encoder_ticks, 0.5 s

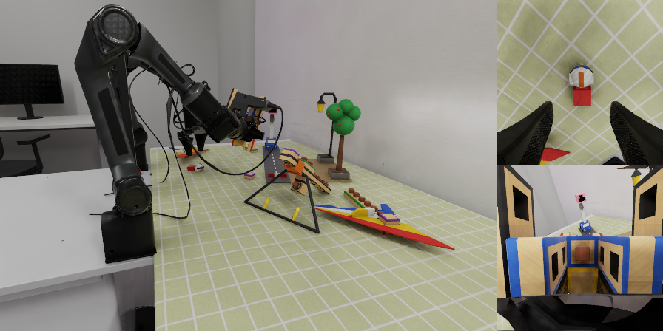R joints 9 82 -32 -64 -55 53, 311 -79 190, 52 83 -19, 80 -55 -24, 31. L joints -30 82 -50 0 59 18, 208 168 81, 4 2 -100, -77 -63 -5, 58. Camera 32 -842 319, 35 89 -28, 93 -36 1
2153,2984,1684,1318,1423,2656,31,1704,2983,1485,2043,2724,2252,58

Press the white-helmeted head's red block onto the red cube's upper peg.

2153,2984,1684,1319,1423,2656,0,1717,3027,1485,2037,2740,2233,59
